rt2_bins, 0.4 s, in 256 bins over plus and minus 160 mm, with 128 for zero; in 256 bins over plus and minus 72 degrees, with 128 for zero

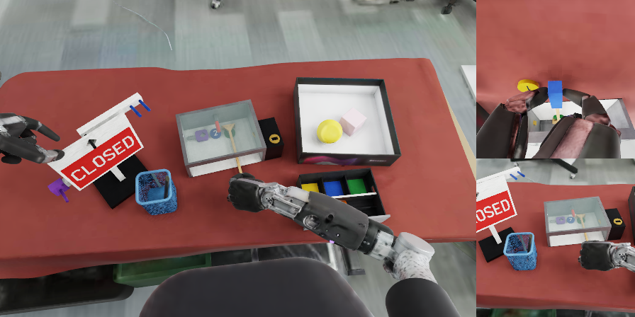R 380 -67 23, 56 4 -83, -2 100 3, 18, tips 19 17 141, 20 61 144, 4 36 88, -12 31 84, -31 31 83. L 438 285 266, 14 -64 -75, 92 37 -14, 31, tips 14 17 140, 13 71 146, 15 37 84, 30 31 80, 47 27 75. Camera 98 -6 766, 46 -7 -89, -16 -99 -1

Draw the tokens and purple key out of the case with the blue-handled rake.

0 110 126 128 128 128 128 255 128 128 128 128 128 128 128 128 128 128 128 128 128 128 128 128 128 128 128 128 128 169 128 128 128 128 128 128 128 128 128 128 128 128 128 128 128
